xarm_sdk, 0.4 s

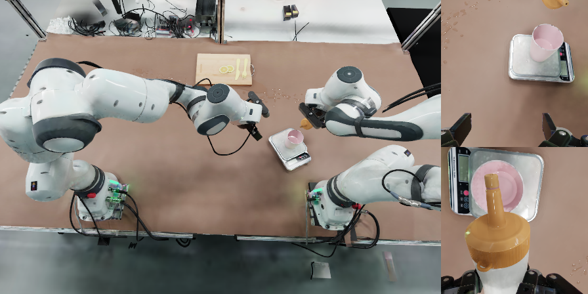R 305 -440 171, 12 -10 -99, 82 57 4, 43. L 235 -159 192, 16 -45 -88, -86 -50 10, 85. Camera -231 -16 1026, 41 0 -91, 3 -100 2
right.set_servo_cartesian([304.7, -439.6, 171.1, 177.5, 9.0, 124.3])
right.set_gripper_position(429)
left.set_servo_cartesian([235.4, -159.1, 192.1, 173.7, -27.7, -56.9])
left.set_gripper_position(848)

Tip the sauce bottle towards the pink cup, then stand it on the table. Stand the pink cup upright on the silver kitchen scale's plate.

right.set_servo_cartesian([301.9, -443.3, 163.9, 179.9, 11.1, 124.7])
right.set_gripper_position(31)
left.set_servo_cartesian([233.2, -137.6, 193.4, 174.1, -27.8, -57.6])
left.set_gripper_position(845)
